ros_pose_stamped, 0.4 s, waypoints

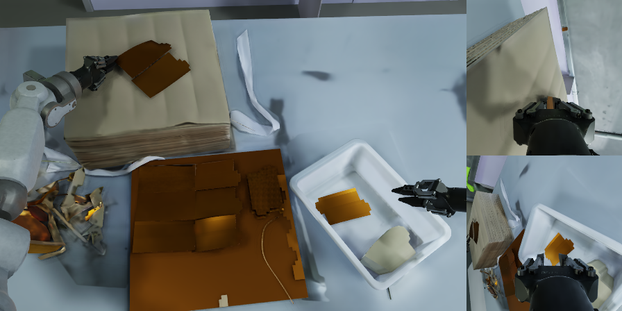R 531 -383 149, 36 60 -72, -28 -66 -70, 31. L 866 355 169, 86 -31 -40, 35 -21 91, 14. Camera 97 -35 1027, 50 4 -87, 8 -100 0
right_pose: {position: {x: 0.5312, y: -0.3833, z: 0.1489}, orientation: {x: -0.904, y: 0.203, z: -0.119, w: 0.358}}
right_gripper: {position: 0.0312}
left_pose: {position: {x: 0.8657, y: 0.3551, z: 0.1686}, orientation: {x: 0.702, y: 0.453, z: 0.334, w: 0.435}}
left_gripper: {position: 0.0135}

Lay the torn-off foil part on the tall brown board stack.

right_pose: {position: {x: 0.5311, y: -0.3833, z: 0.1487}, orientation: {x: -0.904, y: 0.203, z: -0.120, w: 0.358}}
right_gripper: {position: 0.0321}
left_pose: {position: {x: 0.8644, y: 0.3547, z: 0.1633}, orientation: {x: 0.704, y: 0.454, z: 0.334, w: 0.433}}
left_gripper: {position: 0.0343}
